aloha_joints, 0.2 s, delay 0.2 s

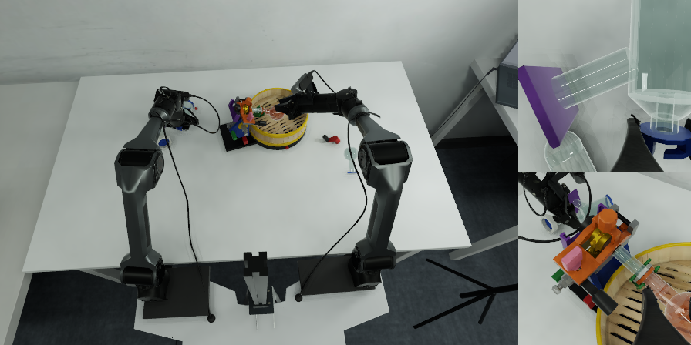R joints 1 120 -89 76 54 -91, 496 -101 162, 39 80 -46, 83 -52 -21, 28. L joints -7 133 -112 8 57 -1, 528 258 36, 27 9 -96, -15 -98 -13, 34. Camera -144 -4 924, 46 -1 -89, -6 -100 -1
[-0.114, 2.324, -1.948, 0.133, 0.997, -0.016, 0.34, 0.025, 2.094, -1.552, 1.323, 0.945, -1.596, 0.28]

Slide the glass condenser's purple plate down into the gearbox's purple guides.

[-0.115, 2.294, -1.947, 0.132, 0.987, -0.025, 0.20, 0.025, 2.094, -1.552, 1.323, 0.945, -1.596, 0.28]
